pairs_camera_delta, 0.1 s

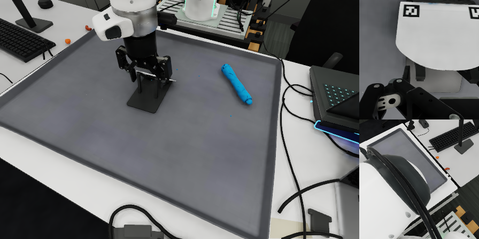R -96 -109 518, -2 56 83, 95 27 -16, 85. Camera 418, 2 -56 -83

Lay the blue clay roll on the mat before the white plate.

position x=+1 y=-8 z=-10 rotation rx=+0.1 ry=+0.4 rz=-0.3 grip=+4
